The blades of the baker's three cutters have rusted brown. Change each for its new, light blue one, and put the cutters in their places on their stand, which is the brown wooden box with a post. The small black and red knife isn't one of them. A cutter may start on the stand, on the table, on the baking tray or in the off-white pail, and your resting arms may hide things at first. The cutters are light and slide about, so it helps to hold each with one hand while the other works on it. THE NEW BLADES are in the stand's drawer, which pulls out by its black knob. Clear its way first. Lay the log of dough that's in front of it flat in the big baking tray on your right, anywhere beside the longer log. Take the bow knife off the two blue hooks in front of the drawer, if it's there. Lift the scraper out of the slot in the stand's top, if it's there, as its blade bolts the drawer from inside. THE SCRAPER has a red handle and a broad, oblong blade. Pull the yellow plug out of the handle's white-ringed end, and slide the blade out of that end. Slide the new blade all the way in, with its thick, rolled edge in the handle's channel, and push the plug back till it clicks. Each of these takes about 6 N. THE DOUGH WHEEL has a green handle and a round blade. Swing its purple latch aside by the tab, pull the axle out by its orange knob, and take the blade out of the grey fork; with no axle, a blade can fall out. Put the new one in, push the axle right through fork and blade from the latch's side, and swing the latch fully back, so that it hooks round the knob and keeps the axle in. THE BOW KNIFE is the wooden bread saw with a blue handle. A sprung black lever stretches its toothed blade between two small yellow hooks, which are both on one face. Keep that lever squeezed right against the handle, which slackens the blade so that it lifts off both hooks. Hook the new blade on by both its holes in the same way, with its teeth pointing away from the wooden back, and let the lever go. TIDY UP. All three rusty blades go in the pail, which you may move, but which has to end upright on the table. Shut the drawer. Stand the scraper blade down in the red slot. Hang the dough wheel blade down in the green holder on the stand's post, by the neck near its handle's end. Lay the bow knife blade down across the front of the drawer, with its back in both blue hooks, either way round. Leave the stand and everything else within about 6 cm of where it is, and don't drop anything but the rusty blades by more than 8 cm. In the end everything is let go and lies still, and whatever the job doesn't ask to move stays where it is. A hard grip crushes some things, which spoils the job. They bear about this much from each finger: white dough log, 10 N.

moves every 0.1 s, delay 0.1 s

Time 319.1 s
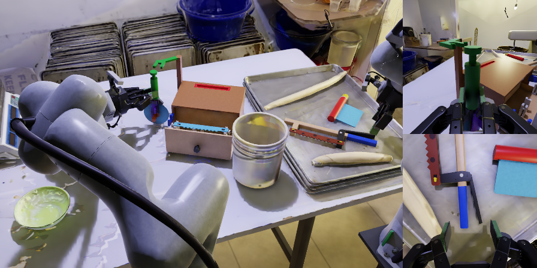C540 R641717519475596511540500592070e643572431 L459703554582502557557494418025e428633419

L501483503502500497490
L502485502502500497490
L502489501
L501493500
L500497498
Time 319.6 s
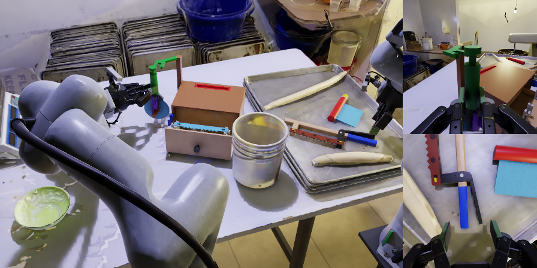C540 R641716519474596511540500592070e643572431 L459699555582499558557495418025e428633420

L499499498
L498499498
L499500498
hold
hold
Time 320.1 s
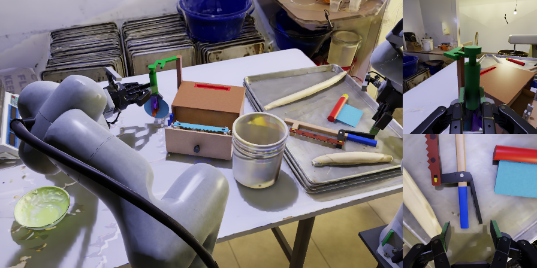C540 R641716519474596511540500592070e643572431 L458698555582498558558495418025e428633419

L502500499
L502500499
L502500499
L501501499
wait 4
L502501502
L504502505
L506503507
L507503510
L508505512
L508506515
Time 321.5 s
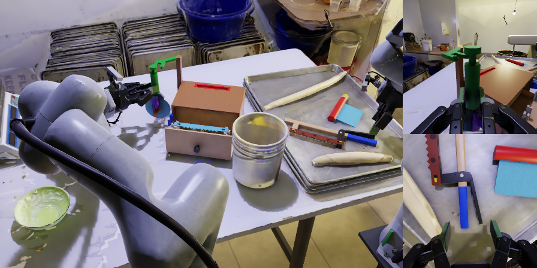C540 R641716519474596511540500592070e643572431 L460698555582498557557495418025e428633420

L505506514
L502505513
L499505512
L497504511
L497504511
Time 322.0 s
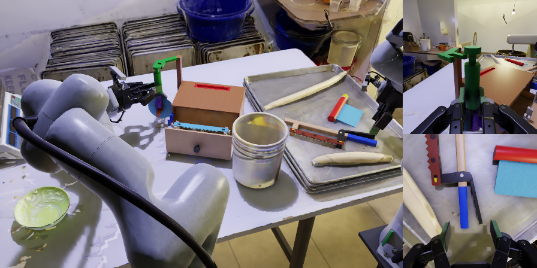C540 R641716519474596511540500592070e643572431 L462698556582499557556495418025e429633421

L498504510
L499504508
L500503506
L499502503
hold
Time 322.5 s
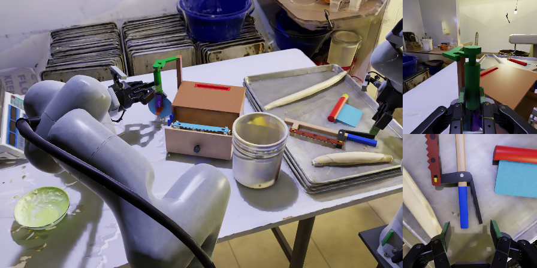C540 R641716519474596511540500592070e643572431 L462699559582498558558495418025e430635422

hold
L500499497
L501499497
L501499497
L501499497
L501499497
L501499497
L501499497
L503500499
L504500501
L506500503
L507500506
L506500505
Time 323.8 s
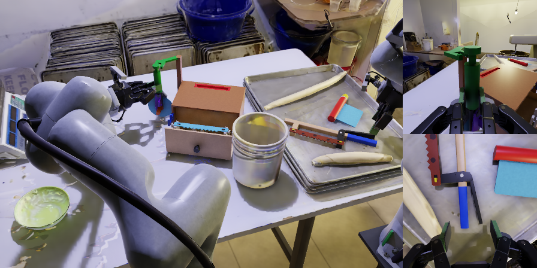C540 R641716519474596511540500592070e643572431 L462700560582498558558495418025e430636423

L504500505
L501500505
L499500504
L499500504
L499500504
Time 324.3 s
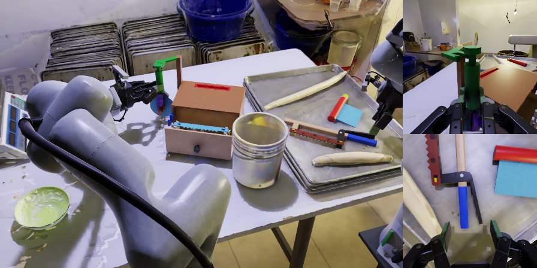C540 R641716519474596511540500592070e643572431 L463699560582498557557495418025e430636423

L500501504
L500502503
L500502502
L499502500
L499502500
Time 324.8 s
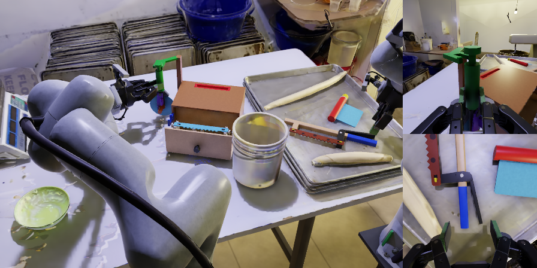C540 R641716519474596511540500592070e643572431 L463699561582499557557495418025e431636424

hold
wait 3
L500500502
L500500504
L501500507
L502500509
